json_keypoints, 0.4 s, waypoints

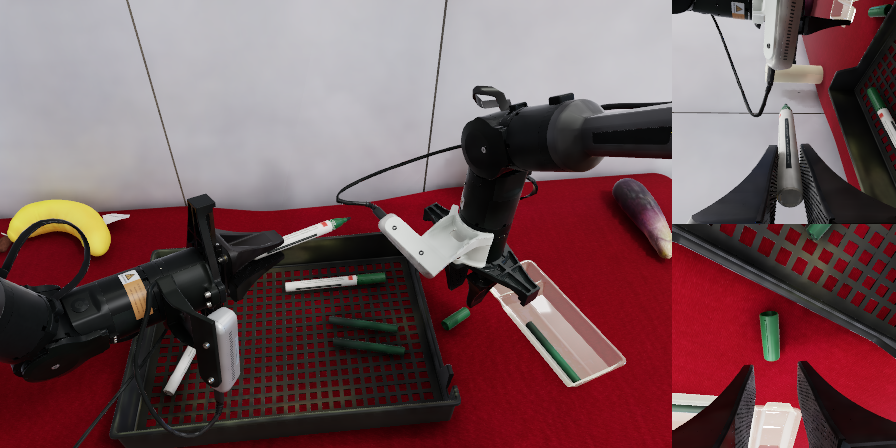R 387 -173 63, 2 1 -100, 87 49 2, 26. L 375 58 173, 53 -83 -16, -17 8 -98, 13. Camera -16 6 570, 73 -4 -69, -8 -100 -3
{"right": {"points": [384.2, -175.2, 183.0, 366.4, -184.7, 62.5, 406.6, -162.2, 63.6]}, "left": {"points": [310.9, 157.6, 191.7, 372.0, 59.2, 156.4, 377.4, 56.5, 188.6]}}

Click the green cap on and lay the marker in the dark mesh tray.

{"right": {"points": [387.1, -168.7, 130.6, 363.5, -181.9, 11.4, 403.5, -158.1, 9.9]}, "left": {"points": [310.8, 157.5, 191.9, 372.7, 58.3, 163.2, 376.0, 56.7, 182.8]}}
